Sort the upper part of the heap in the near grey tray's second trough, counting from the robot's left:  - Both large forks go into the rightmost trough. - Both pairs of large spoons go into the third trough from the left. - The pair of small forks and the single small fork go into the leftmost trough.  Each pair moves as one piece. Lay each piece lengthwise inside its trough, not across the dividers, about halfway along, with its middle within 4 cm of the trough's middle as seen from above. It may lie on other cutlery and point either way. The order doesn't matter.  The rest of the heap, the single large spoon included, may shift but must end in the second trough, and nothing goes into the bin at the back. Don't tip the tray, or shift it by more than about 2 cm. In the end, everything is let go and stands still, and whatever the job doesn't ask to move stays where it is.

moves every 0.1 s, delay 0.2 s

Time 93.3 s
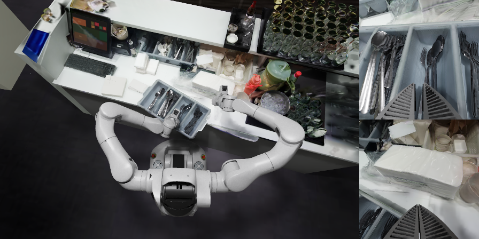C568 R560797407498586552599508490000e616697303 L491828387513581557588517456014e417700343

R479511503497502501500 L505490501
R471512503496502502500 L501497500e516486500
R466513505496502502500 Le521483500
R478511502497501501500 L504496502
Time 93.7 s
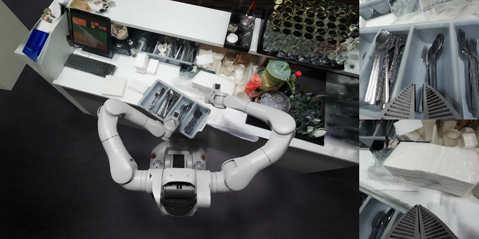C568 R549800410496587549599511487000e610696312 L489826384510581558588520457014e425693344

R478511502497501501500 L502498500
R470511504497502502500 Le517489499
R466513505497502502500 Le522486499
R478511502497502502500 L504496502
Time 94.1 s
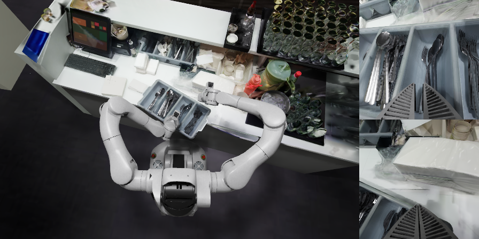C568 R538803413495589546598514485000e603697321 L489826384510580558588520457014e430689344

R479513502496502502500 L502498500
R472516504496503502500 Le518490498
R467520504496503502500e476525519 Le523487497
R480515501497502501500e487522511 L503497501
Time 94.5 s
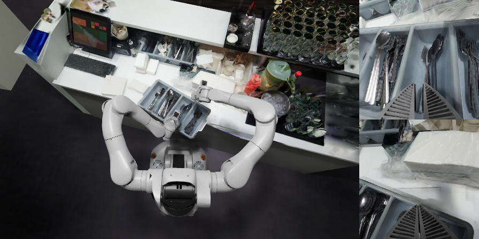C568 R527806416493590543597517481000e596699328 L489825384510581558588520457014e435686343

R489526499494508501500
R485531503492513502500 Le516492497
R486526501493510501500 Le520491496
R489528500493510501500e479533508 L502497501
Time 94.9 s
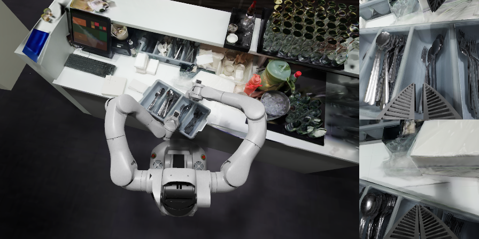C568 R518812418494592538594518472000e588707334 L490825384510580558588520457014e441683342

R490531502493511501500e478540507
R495535497493509501500 Le513495497
R496529496496505499500 Le517494496
R497522498498503498500 L502498501
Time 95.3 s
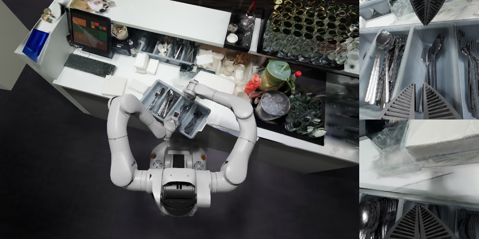C568 R514821421497595531588517457000e579718338 L489825384510580558588520457014e445680341

R498519498498502498500e490521500
R500516498e493521498
R501516496 Le512496497
R502512498 Le514496496
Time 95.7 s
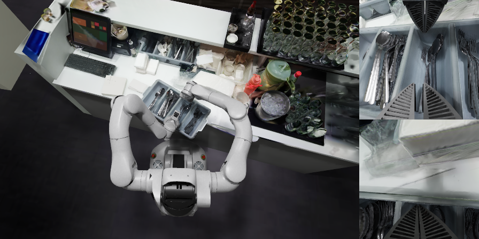C568 R513828422500596530587515452000e574725339 L490825384511580559588520457014e449679340

R501508501499500499500 L502499500
R500506502
R501504502
R502503502
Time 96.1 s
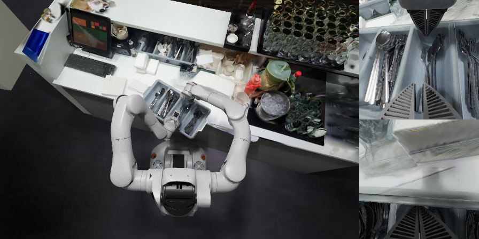C568 R514832422501596528586514452000e572728339 L490825384511580559588520457014e452678339

R503503503e499508498 Le509498497
R504503505e499509498 Le510497497
R505504503 L501498501
R505503502
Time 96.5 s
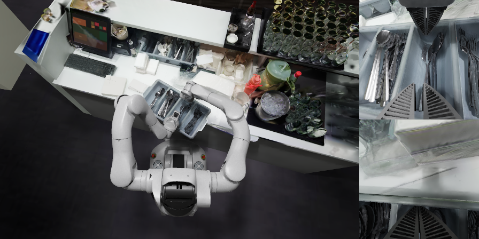C568 R514832423500596528587514452000e571730339 L490825384510581558588520457014e453677338

R505502502
R505502502
R505502502
R505502502
R505502502
R505502502
R505502502
R505502502
R505502502
R505502502
R505502502
R505502502
R506502503
R507502504
R507502505
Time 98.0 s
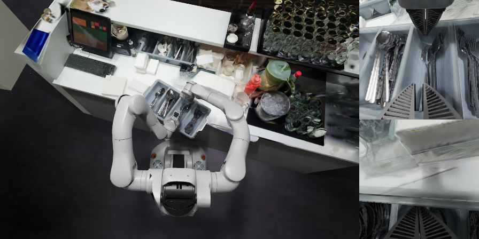C568 R514832423500596527587514452000e571731339 L490825384511580559588520457014e454677338

R507502505
R506502503
R505502502
R502504499499501500500
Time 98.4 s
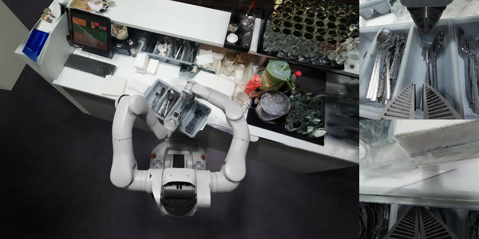C568 R515832424500596528587514452000e571731339 L490825384511580559588520457014e454677338

R500506497
R498507495
R498506496
R498506495498500500500
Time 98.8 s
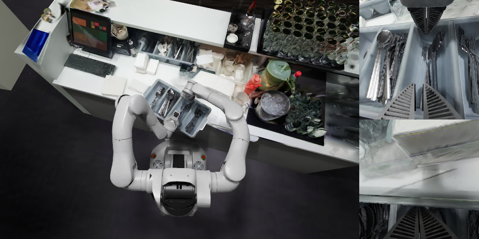C568 R515832424500596527586514451000e570731339 L490825384511580559588520457014e454677338

R497506494
R496507492
R495507492498500500500
R495506493
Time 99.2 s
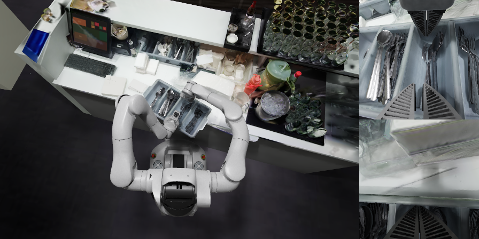C568 R514834423500596527586513451000e570732339 L490825384511580559588520457014e454677338

R497504495
R498503496e499507498
R499503496e500506498
R502506495
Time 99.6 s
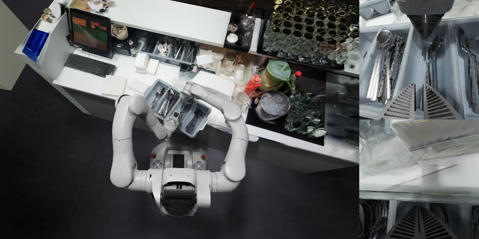C568 R513834422500597526586513451000e569732339 L490825384511580559588520457014e454677338

R502504496
R501504497
R501504497
R501504497
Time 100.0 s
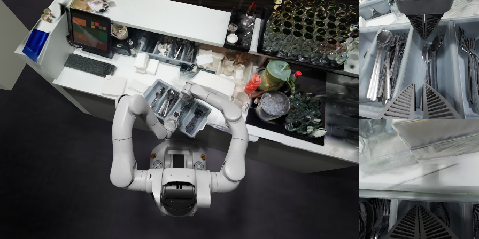C568 R513834422500597526586513451000e569733338 L490825384511580559588520457014e454677338

R500504496
R500504496
R500504496
R500504496
R500504496
R500502498
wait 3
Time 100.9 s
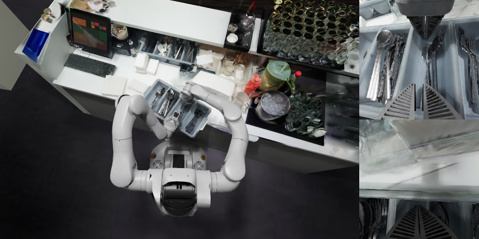C568 R513835422500597525586513451000e568734338 L490825384511580559588520457014e454677338

hold
R502506500498500500500
R503511502497501499500
R501511502497501499500
R499510500
R499508499
R499506499
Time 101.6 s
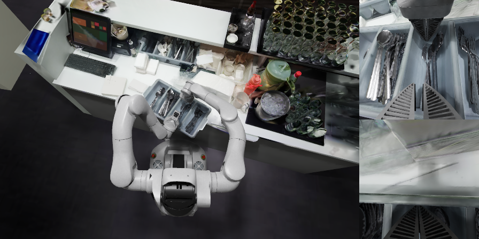C568 R514838422501598522586510449000e564736339 L490825384511580559588520457014e454677338

R498504499
R498503499e498506498
R497501498e498506498
R498502496
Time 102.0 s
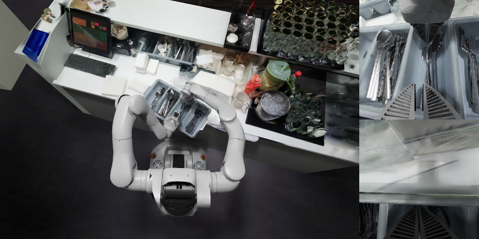C568 R513841422501598522586510450000e564737338 L490825384511580559588520457014e454677338

R498501496
R497501495
R497501495
R497501496
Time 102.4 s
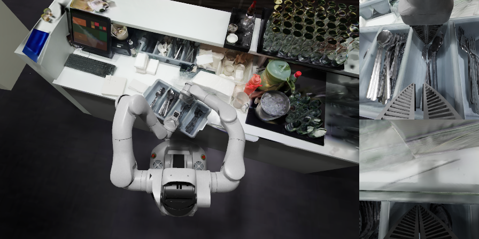C568 R513841421501597522586510449000e564738338 L490825384511580559588520457014e454677338

R497501496
R497501497
R497501497
R497501497
R497501497
R497500497
R497500497
R497501497
R497501497
R497500497
R497500497
R497498497
R496495496
R495493497
R495492499501500500500
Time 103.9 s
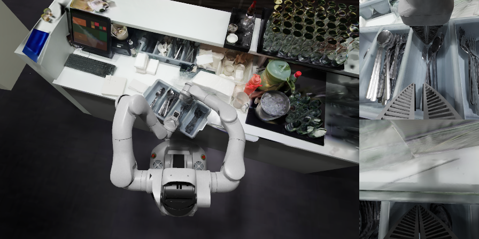C568 R513841421502598522586510449000e564738338 L490825384511580559588520457014e454677338

R494491499502499501500
R494491499
R495491499502498502500
R495491500502498502500
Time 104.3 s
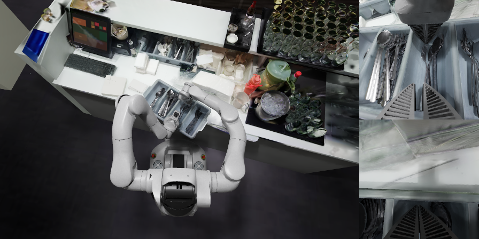C568 R512838420502597523586510450000e566737338 L490825384511580559588520457014e454677338

R495490499501498502500
R494490499501498502500
R493489499501498503500
R493489499501498503500
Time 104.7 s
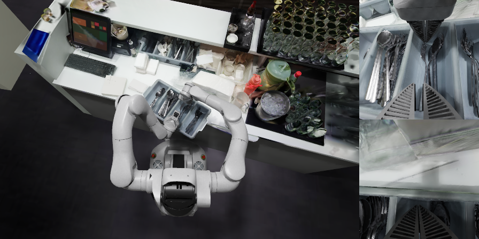C568 R512835420500597525587512452000e569735338 L490825384511580559588520457014e454677338

R493489498501498503500
R493489498501498503500
R493489498501498502500
R493489498502498502500e508488501
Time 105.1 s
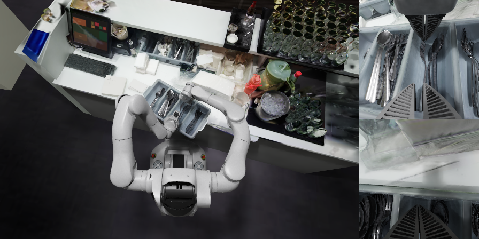C568 R511832419498596526587515453000e572733338 L490825384511580559588520457014e454677338

R494489497502498502500e509487501
R494488497501498503500
R494489496501497503500
R495490495501497502500
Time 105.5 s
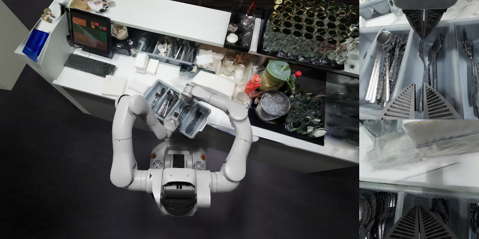C568 R510829419496596529588517456000e575730338 L490825384511580559588520457014e454677338

R494490495501497501500
R494490495501497501500
R494491495501497501500
R495491495501497501500
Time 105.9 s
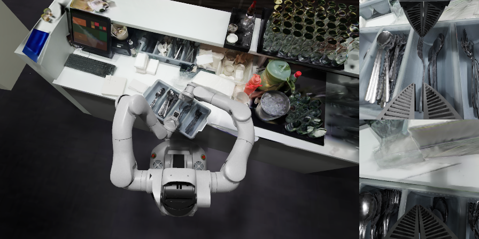C568 R509825418493595530589519459000e578728337 L490825384511580559588520457014e454677338

R496491496
R496491496501498501500e506488500
R496491496501497502500e506487500
R495490497501497502500
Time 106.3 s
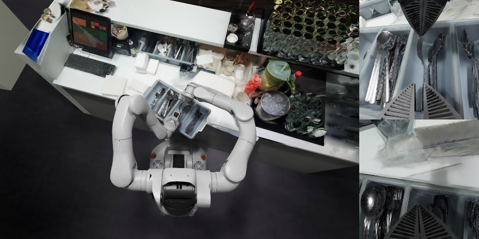C568 R508823416492595531590520462000e580726337 L490825384511580559588520457014e454677338

R496494497
R497497498
R497498499
R498499499
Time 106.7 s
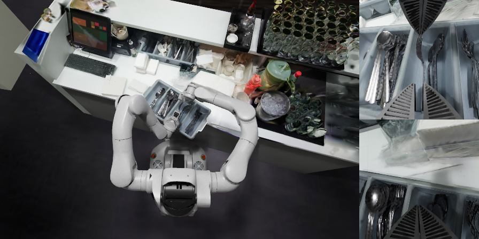C568 R507820415490594532591521464000e582723336 L490825384511580559588520457014e454677338

R498499499
R497499499
R497499499
R498499499
R498499499
R498499499
R497499499
R497499499
R498499499
R498499499 L504505506496503497500
R497499498 L507510511492505494500
R497500498 L506509517492505493500
R497500498 L507509517492505493500
R498500498 L503504512495503496500
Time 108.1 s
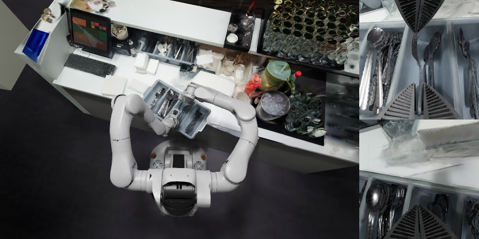C568 R507820415490594532591522464000e582723336 L492828386518584551587511451014e450676338

R498500498 L501504508498501498500e485506504
R498500498 L503508507498502498500e486510505
R498500498 L502510506
R498500498e499494501 L502509505
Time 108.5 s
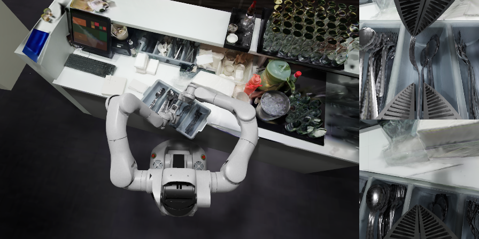C568 R507820415490594532591522464000e582723336 L494830390525586545585503447014e444677339

R498500498e499494501 L503505502
R495498498 L503505501
R495499498 L503505502e495507503
R496499498 L503505502e494508503
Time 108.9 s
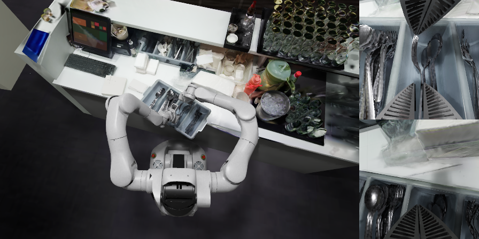C568 R508820415490594532591521464000e582722336 L494833392525586544585502447014e443680341

R496499498 L500506503
R496499498 L501506503
R497500498 L502506503
R497500498 L502504501
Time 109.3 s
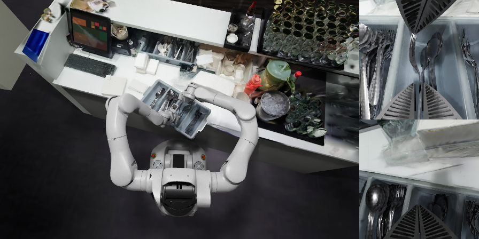C568 R507820415490594532591522464000e582722337 L495835393526586544585502447014e442683342

R497500498 L502501500
R498500498 Le496502501
R498500498 Le496502501
R498500498
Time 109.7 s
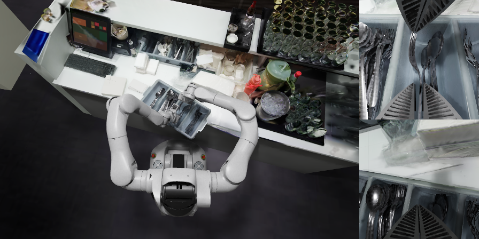C568 R507820415490594532591522464000e582722337 L496836393526586544585502447014e442684342

R498500498
R498500498
R498501499
R498501499
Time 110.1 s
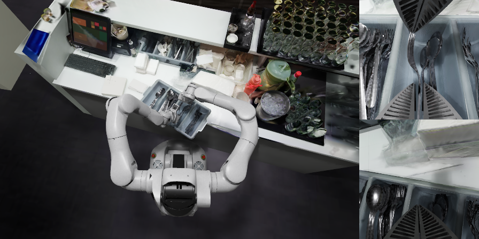C568 R507820415490594532591522465000e582722337 L496836393526586543585502447014e442684342

R499500498
R499500498
R499501498
R499501498
R499501498
R499501498 L500500500500500500494
R499501498 L500500500500500500494
R499501498 L500500500500500500492
R499501498 L500500500500500500495
R499501498
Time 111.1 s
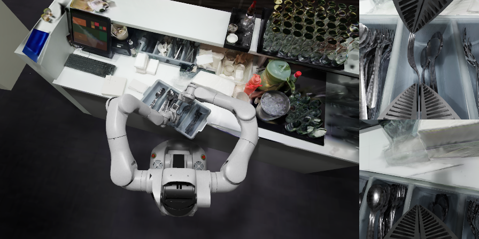C568 R507820415490594532591522465000e582722337 L496836393525586544585502447005e441684343

hold
R499501498
R499501498
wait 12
R500500499
R500499501
R501499501
R502498502
R502497504
